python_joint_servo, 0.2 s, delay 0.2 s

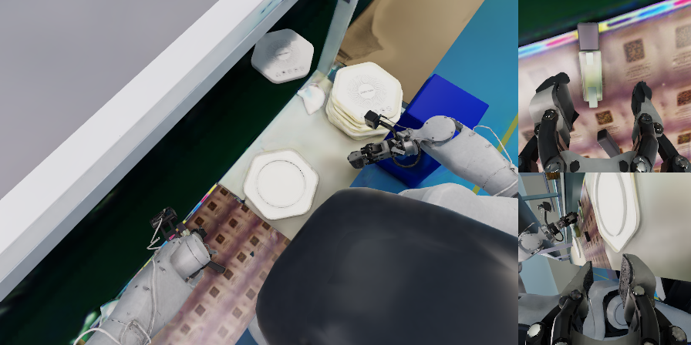R joints -157 -52 140 -103 43 -19 67, 166 -411 115, 61 67 -43, -28 -32 -90, 30. L joints -17 -67 43 -103 -52 38 -7, 415 91 45, 32 -12 -94, -25 -97 4, 65. Camera 198 19 967, 19 -24 -95, -78 -63 0
right.servo_j([-2.738, -0.909, 2.441, -1.801, 0.743, -0.336, 1.176])
right.gripper.move(0.030)
left.servo_j([-0.299, -1.174, 0.754, -1.792, -0.914, 0.667, -0.125])
left.gripper.move(0.065)

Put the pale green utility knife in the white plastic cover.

left.servo_j([-0.319, -1.188, 0.774, -1.787, -0.904, 0.679, -0.118])
left.gripper.move(0.066)
